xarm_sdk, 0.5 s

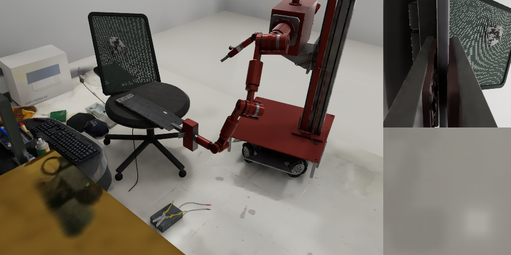R 601 -399 460, 73 2 -68, 0 -100 -2, 94. L 481 586 453, 96 -26 0, 0 0 100, 4. Base. Head 27 50. Camera -342 1900 1497, 39 -73 -56, -88 -47 0
right.set_servo_cartesian([601.2, -398.6, 459.9, -178.1, -47.0, -1.2])
right.set_gripper_position(850)
left.set_servo_cartesian([481.4, 585.6, 452.6, 89.8, 0.0, 74.7])
left.set_gripper_position(36)
base.move(0.0, 0.0, 0.0)
head.move(26.9, 50.0)

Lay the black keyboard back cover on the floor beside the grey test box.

right.set_servo_cartesian([601.2, -398.7, 460.0, -178.0, -47.0, -1.3])
left.set_servo_cartesian([475.0, 584.3, 480.0, 89.1, 0.7, 74.7])
left.set_gripper_position(0)
head.move(26.9, 50.1)
